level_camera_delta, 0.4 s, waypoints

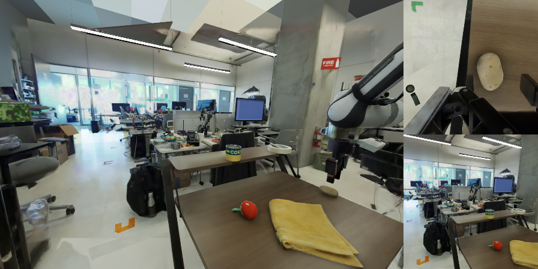R 544 263 535, 2 100 0, -85 1 -52, 61. Camera 340, 1 18 98, 100 -3 0

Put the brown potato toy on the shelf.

R499559510500476502501
